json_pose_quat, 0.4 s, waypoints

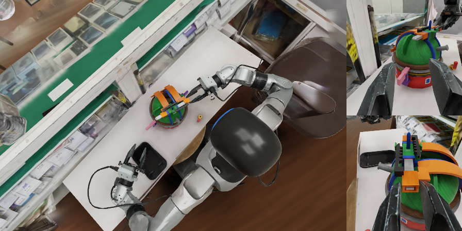R 227 -62 155, 19 94 -28, 98 -20 0, 18. L 213 201 157, 45 -89 6, -89 -45 0, 33. Camera 82 155 919, 18 -16 -97, -67 -74 0
{"right": {"position": [0.227, -0.062, 0.155], "rotation": [0.382, -0.619, -0.505, -0.465], "gripper": 0.018}, "left": {"position": [0.213, 0.201, 0.157], "rotation": [0.380, 0.587, -0.358, 0.619], "gripper": 0.033}}

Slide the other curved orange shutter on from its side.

{"right": {"position": [0.228, -0.049, 0.154], "rotation": [0.382, -0.619, -0.505, -0.464], "gripper": 0.000}, "left": {"gripper": 0.032}}
